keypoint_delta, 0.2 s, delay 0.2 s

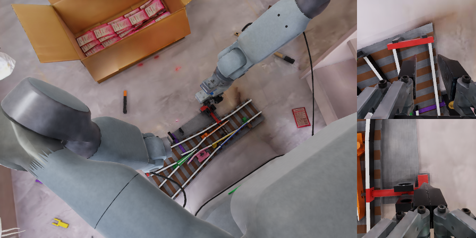R 108 1017 322, -21 97 -15, -59 0 81, 0. L -125 977 87, -15 99 1, -31 -5 95, 25. Camera 1089, 0 97 25, 100 0 0

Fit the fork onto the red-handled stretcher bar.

R500500500 L445508482479495502474495492
